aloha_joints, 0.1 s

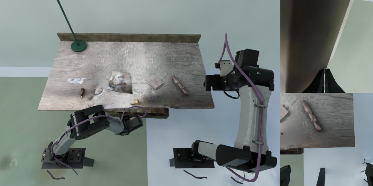R joints -13 75 91 -80 -5 -12, 275 -400 298, 45 -1 -90, 0 -100 1, 90. L joints -68 133 61 -1 -36 15, 242 23 -87, 63 0 -77, -75 -23 -62, 1. Camera -80 -41 877, 47 -2 -88, 0 -100 2
[-1.182, 2.316, 1.062, -0.014, -0.626, 0.257, 0.01, -0.235, 1.315, 1.596, -1.394, -0.089, -0.213, 1.00]

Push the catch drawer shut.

[-1.123, 2.316, 1.093, 0.060, -0.688, 0.301, 0.02, -0.235, 1.315, 1.596, -1.394, -0.089, -0.213, 1.00]
